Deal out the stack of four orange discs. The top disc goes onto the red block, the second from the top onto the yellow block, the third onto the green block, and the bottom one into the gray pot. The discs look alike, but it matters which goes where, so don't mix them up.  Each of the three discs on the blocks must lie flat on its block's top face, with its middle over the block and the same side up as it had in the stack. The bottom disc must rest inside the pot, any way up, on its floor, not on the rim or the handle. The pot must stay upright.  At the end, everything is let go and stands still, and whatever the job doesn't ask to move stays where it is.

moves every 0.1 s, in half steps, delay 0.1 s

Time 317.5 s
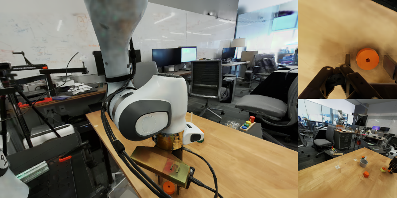C518 R512599326499600501416499554054e467434308

R496498500500500500460
R496498500500500500460
R496498500500500500465
R496474500500500500465
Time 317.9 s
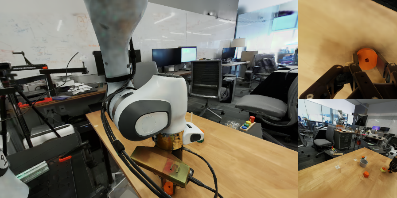C518 R512599326499600501416499554035e466433307

R496450500500500500465
R505414530
R513382559
R527382606
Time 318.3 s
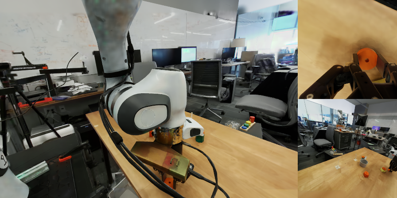C518 R512594328500600501416500554035e463430307

R538392639
R548418665
R553442680
R558464688501502506490
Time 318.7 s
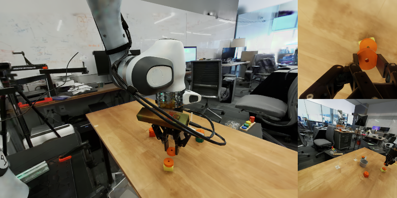C518 R518578347502600500415501553035e454424310

R562478689501504506490
R564494687501504508490
R566506683501504508490
R557516656501504508490
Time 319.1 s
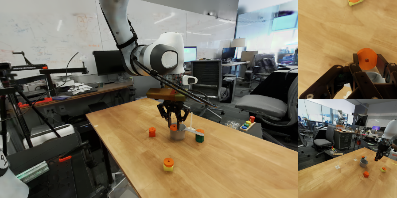C518 R525571374503600500415502553035e455427319

R549524628501504508490
R538528589501504508490
R529528562501504508490
R521524536501502508490
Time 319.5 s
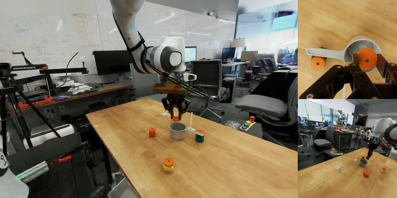C518 R530572391502600500415502553035e460434327

R514516523499502506490
R507512515499502506490
R505508512499502506490
R503506512
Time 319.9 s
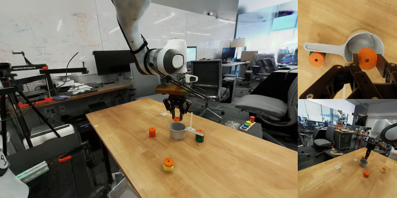C518 R532574394502600500416501554035e462437328

R503506510
R503506510
R501506510
R499504508
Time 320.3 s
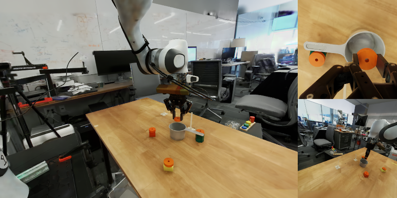C518 R533575394500600499416501554035e463438329

R496502504
hold
hold
hold
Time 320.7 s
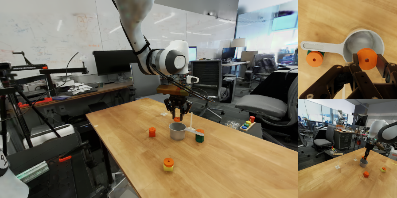C518 R533575395499600500416499555035e464439329

R500498498
R500498498
R500498498
R500498498
R500498498
R500498498
R498516496
R498536496
R498558496
R500576498
R506576499
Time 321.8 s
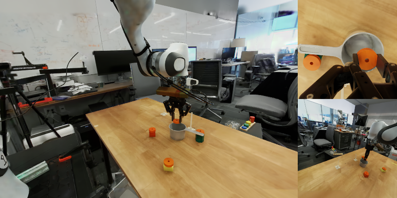C518 R531579395498600499416498554035e465441330

R510570501
R516558503
R518546504501498494490
R518538504499498492490
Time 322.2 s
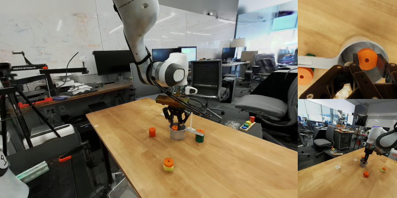C518 R530588394496600500416496555035e468445331

R518532502499498492490
R518528502499498492490
R518524502499498492490
R518520502499498492490
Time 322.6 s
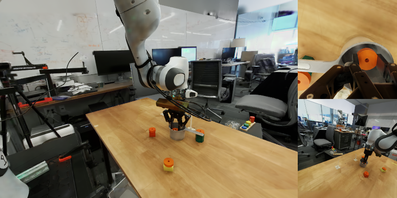C518 R530591395496600501417496555035e469447332

R516516501497496492490
R516512501497496492490
R516512501497496492490
R516510501497498492490
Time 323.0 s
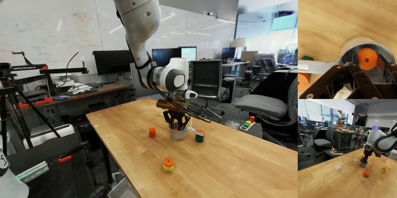C518 R530592395496600501417496555035e469448332

R514512501497498492490
R512510501499498494490
R506508501
R504504502
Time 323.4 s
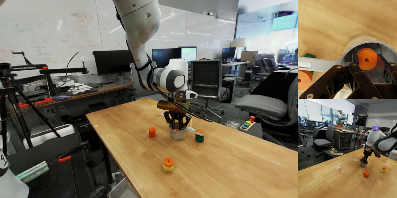C518 R532593395499600500415499553035e469449333

hold
hold
hold
hold
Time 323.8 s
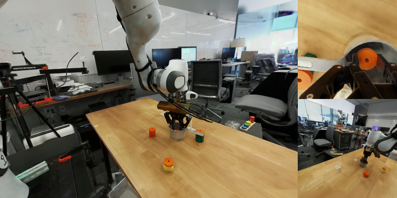C518 R532593395499600500416499554035e469450333

hold
hold
R498492498500500500514
R498486498500500500507
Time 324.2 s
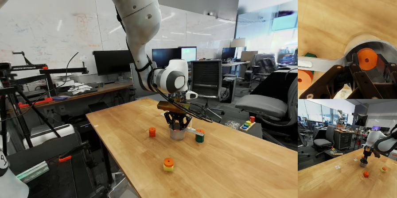C518 R532593395499600500416499554035e469449333

R498468498500500500507
R498450498
R496412498
R490378495
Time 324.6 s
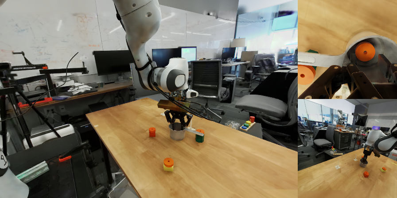C518 R534591396501600501416500554042e468448333

R483352491498500504540
R475340486499502506540
R468360483499502508540
R466386479499500508534
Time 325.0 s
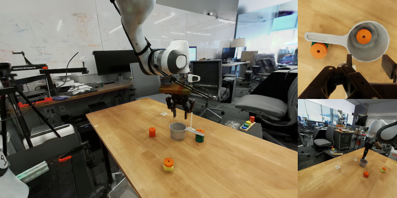C518 R537572397503600500416502554058e463440330

R464432479501500508525
R466466481501498510517
R466490483501498510508
R469498487501498510500
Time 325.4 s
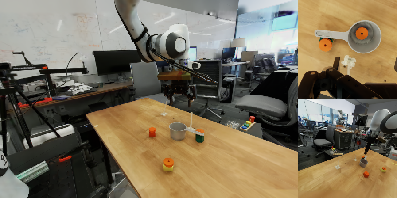C518 R536561396503600499416503555088e459433327

R471496488503498510500
R473494490503498508500
R479492490502498506500
R485490491
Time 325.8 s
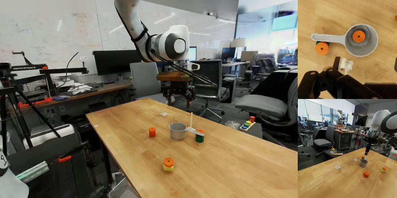C518 R534562396501600500416500555088e459433326

R492492495
R496496498
hold
hold
